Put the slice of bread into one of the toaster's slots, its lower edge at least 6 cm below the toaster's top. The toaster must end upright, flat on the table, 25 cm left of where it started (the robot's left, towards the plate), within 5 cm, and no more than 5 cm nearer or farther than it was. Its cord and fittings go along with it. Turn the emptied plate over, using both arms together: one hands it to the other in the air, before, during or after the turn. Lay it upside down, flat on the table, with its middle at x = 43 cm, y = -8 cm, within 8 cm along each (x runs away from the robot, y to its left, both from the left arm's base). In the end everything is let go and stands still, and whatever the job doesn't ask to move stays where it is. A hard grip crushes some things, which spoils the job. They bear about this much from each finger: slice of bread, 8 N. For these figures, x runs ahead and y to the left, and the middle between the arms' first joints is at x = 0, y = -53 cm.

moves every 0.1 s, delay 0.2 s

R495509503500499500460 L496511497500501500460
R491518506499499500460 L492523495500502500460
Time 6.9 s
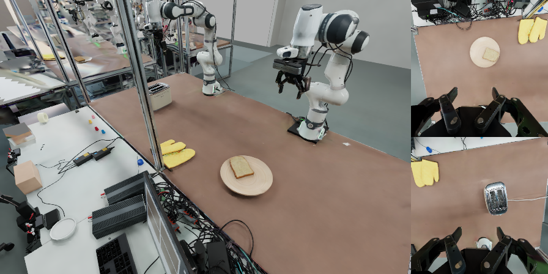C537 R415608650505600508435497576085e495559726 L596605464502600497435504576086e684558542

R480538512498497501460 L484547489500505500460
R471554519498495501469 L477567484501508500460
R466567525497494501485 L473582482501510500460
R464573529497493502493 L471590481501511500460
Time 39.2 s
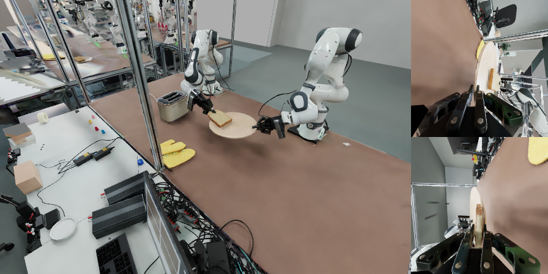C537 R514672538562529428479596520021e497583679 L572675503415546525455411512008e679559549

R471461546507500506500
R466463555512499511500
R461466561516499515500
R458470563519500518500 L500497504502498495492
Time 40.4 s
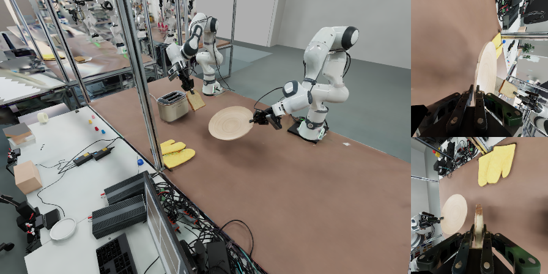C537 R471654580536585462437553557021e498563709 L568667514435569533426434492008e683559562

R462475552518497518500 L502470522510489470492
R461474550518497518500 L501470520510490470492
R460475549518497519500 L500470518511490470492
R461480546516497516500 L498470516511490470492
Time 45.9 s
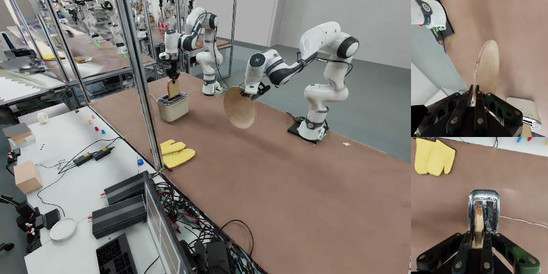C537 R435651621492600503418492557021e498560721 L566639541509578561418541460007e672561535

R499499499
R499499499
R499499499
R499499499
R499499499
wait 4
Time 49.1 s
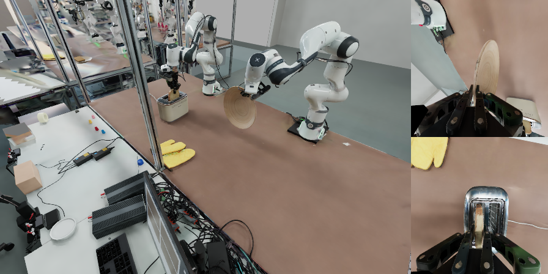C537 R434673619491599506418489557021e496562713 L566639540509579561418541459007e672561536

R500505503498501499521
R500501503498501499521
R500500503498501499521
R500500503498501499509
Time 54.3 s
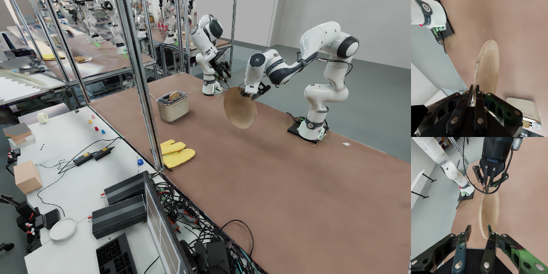C537 R536624564559580494443537427042e504574688 L566639541509579561418541459007e672561536

hold
hold
hold
hold
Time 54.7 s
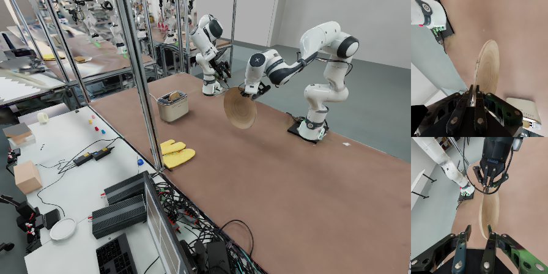C537 R536624564560580494443537427042e503574688 L566639540509579561418541459007e672561536

hold
hold
hold
hold
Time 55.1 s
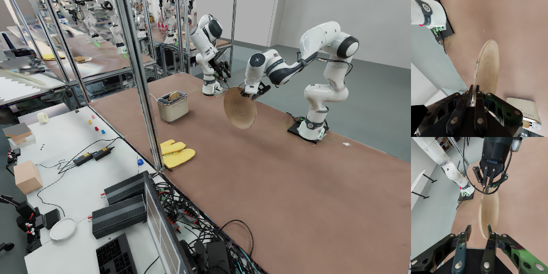C537 R536624564560580494443537427042e503574688 L566639540509579561418541459007e672561536

hold
hold
hold
hold
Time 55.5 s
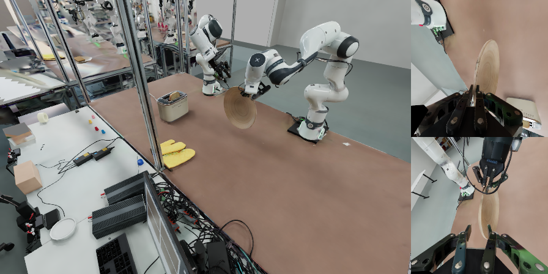C537 R536624564560580494443537427042e503574688 L566639540509579561418541459007e672561536

hold
hold
hold
hold
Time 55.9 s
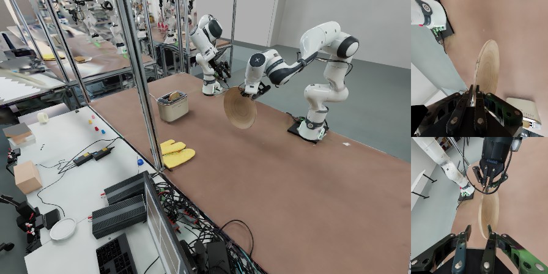C537 R536624564560580494443537427042e503574688 L566639540509579561418541459007e672561536

hold
hold
hold
hold
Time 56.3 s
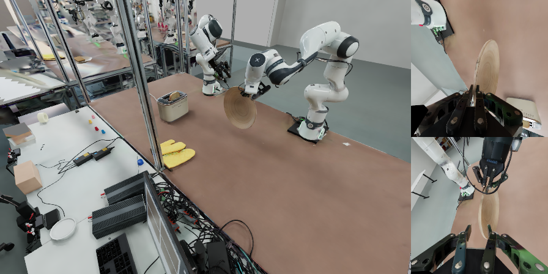C537 R536624564560580494443537427042e503574688 L566639540509579561418541459007e672561536

hold
hold
hold
hold
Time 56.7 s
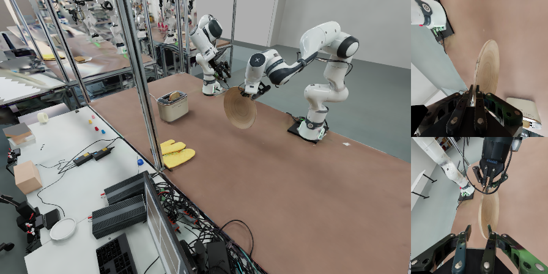C537 R536624564560580494443537427042e503574688 L566639540509579561418541459007e672561536

hold
hold
hold
hold
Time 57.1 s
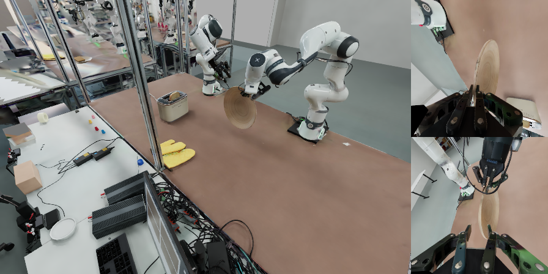C537 R536624564560580494443537427042e503574688 L566639540509579561418541459007e672561536

hold
hold
hold
hold
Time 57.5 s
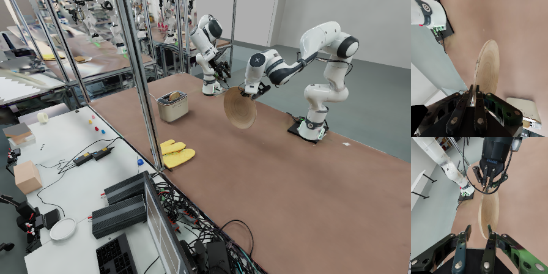C537 R536624564560580494443537427042e503574688 L566639541509579561418541459007e672561536

hold
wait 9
R509509499499501501500
R517518497499502502500
R525527495498503503500
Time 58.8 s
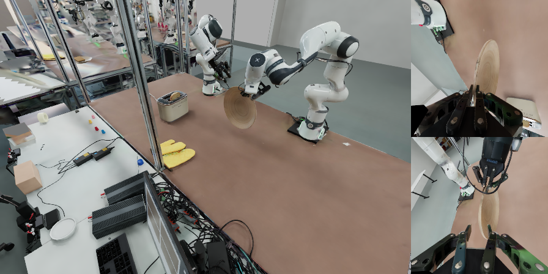C537 R536624564560580494443538427042e504574688 L566639541509579561418541459007e672561536

R528532494497504503500
R526531496498503503500
R521528498498503503500
R515524499499502502500
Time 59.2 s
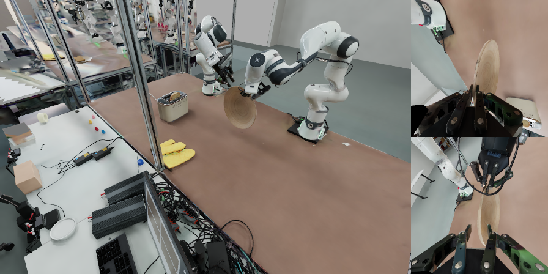C537 R544633562559580492442536427042e506574688 L566639541509579561418541459007e672561536

R512521498499502502500
R507513498
R503507498
R501502497498501502460
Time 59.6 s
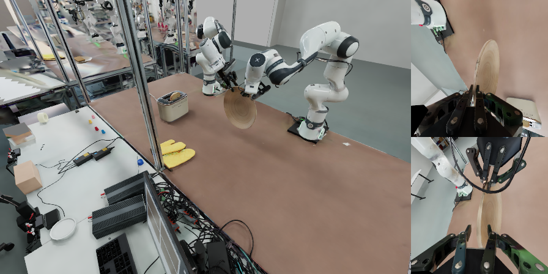C537 R549640562559581492441536428042e508574688 L566639541509579561418541459007e672561536

R499500497498501502460
R499499497498501502460
R499499497498501502474
R499499497498501502489
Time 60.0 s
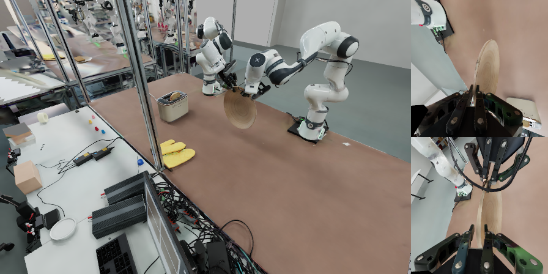C537 R550641562558581492441536428019e508574688 L566639541509579561418541459007e672561536

R499499497498501502489
R499499497498501502489
R499499497
R499499498
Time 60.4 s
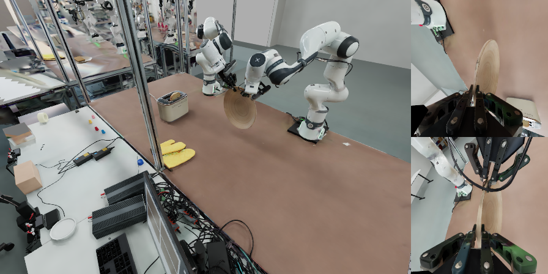C537 R550641562558581492441536428012e508574688 L566639540508579561418540459007e672561536

R499499498
R499499498 L500501502
R499499498 L500501502
R499499498 L500501502
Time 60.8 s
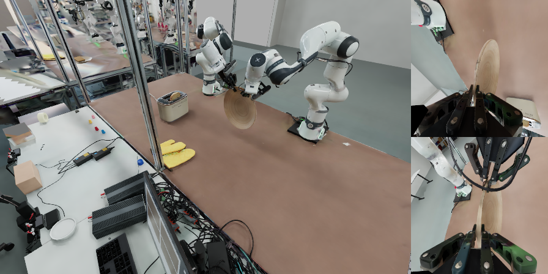C537 R550641562558581491440535428012e508574688 L566639540508579561418540459007e672561536

R499499498 L500500502
R499499498 L500500502
R499499499 L500500502
L501500502
L501500502
L501500502
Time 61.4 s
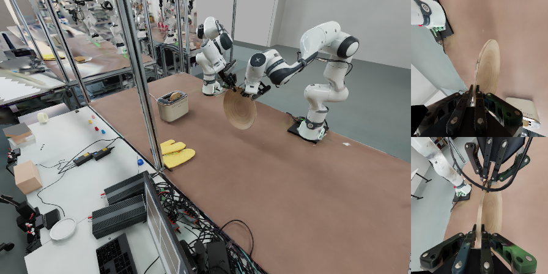C537 R549641562557581491440534428012e508574688 L566639540508579561418540459007e672561536

L501500502
L501500502
L501500503
L501500503
L501500503
L501500503
L501500503
L501500502
L501500502
L501500502
L501500502
L501500502
L501500502
L501500502
L501500502
L501500502501501499533
L501500502501501499533
L501500502501501499533
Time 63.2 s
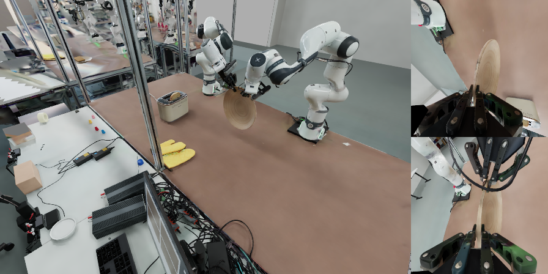C537 R549641562557582491439534428012e508574688 L566639540508579561418540459007e672561536

L499501499500500500523
R500500502 L498502495500499501511
R500500502 L498502493
R500500502 L498502493
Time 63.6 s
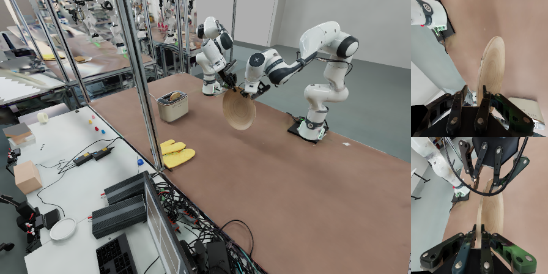C537 R549641561557582489439533428011e508574688 L567639542510578562418541461040e672561536

R500500502 L498502492
R500500502 L498503492
R500500502 L498503492
R500500502 L498503493
R500500502 L498502493
L498502493
L498502493
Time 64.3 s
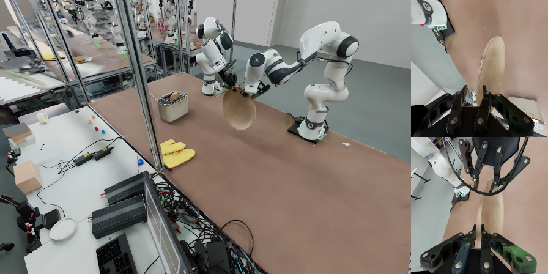C537 R550641561557582490439533428011e508574688 L567639542510578562418541461040e672561536

L497494488
L496485481
L496470471
L497456463
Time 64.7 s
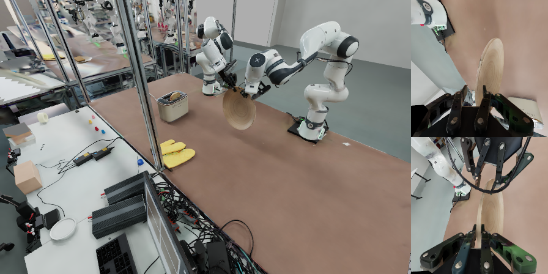C537 R550641562557582490439534428011e508574688 L567638541509578562418541460040e672561536

R503505494502504495490 L504446456
R508511488503507490490 L511443452
R516519478505512483490 L517443450
R522527470506516478490 L521444450
